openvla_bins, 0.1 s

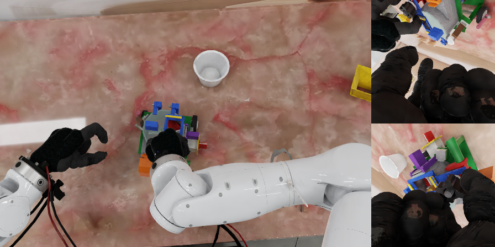R -37 74 1064, 0 34 94, 24 91 -33, 37, tips 7 -121 201, 5 -172 200, 8 -122 129, 21 -120 123, 32 -118 111. L -176 51 990, 96 9 27, -4 -90 43, 17, tips -4 127 186, -6 161 188, -1 122 126, 9 123 120, 18 125 100. Camera 1214, 0 -35 -94

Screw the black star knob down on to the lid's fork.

126 127 126 125 113 109 105 128 128 128 128 128 128 128 128 128 128 128 128 128 128 128 128 128 128 128 128 128 53 128 128 128 128 128 128 128 128 128 128 128 128 128 128 128
